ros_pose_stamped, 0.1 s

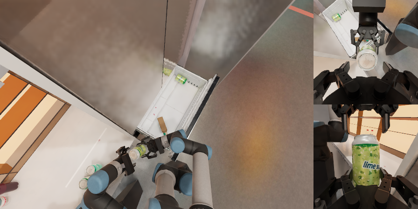R 295 -80 415, 15 96 -25, 97 -11 20, 63. L 284 -28 507, 14 -43 -89, -98 8 -20, 85. Camera 233 -170 1432, 27 -13 -95, -46 -89 0
right_pose: {position: {x: 0.2948, y: -0.0800, z: 0.4154}, orientation: {x: -0.546, y: -0.572, z: -0.505, w: 0.347}}
right_gripper: {position: 0.0629}
left_pose: {position: {x: 0.2844, y: -0.0284, z: 0.5065}, orientation: {x: 0.642, y: -0.730, z: 0.216, w: 0.091}}
left_gripper: {position: 0.0847}

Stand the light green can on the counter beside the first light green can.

right_pose: {position: {x: 0.2949, y: -0.0801, z: 0.4155}, orientation: {x: -0.546, y: -0.572, z: -0.505, w: 0.347}}
right_gripper: {position: 0.0481}
left_pose: {position: {x: 0.2801, y: -0.0319, z: 0.5079}, orientation: {x: 0.633, y: -0.736, z: 0.221, w: 0.094}}
left_gripper: {position: 0.0848}
